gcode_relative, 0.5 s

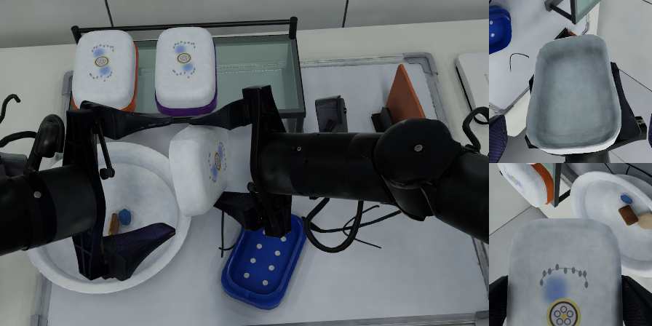R 313 30 230, 40 76 -51, -69 -11 -71, 76. L 270 82 273, 49 -73 -48, 66 -4 75, 100. Camera 2 7 729, 52 -2 -85, -5 -100 -1

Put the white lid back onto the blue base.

T1 G91 G1 X-3.2 Y-23.2 Z-58.3 A-23.8 B1.1 C10.0 S71.5
T2 G91 G1 X-20.7 Y43.7 Z-37.1 A31.0 B-9.9 C-21.9 S100.2
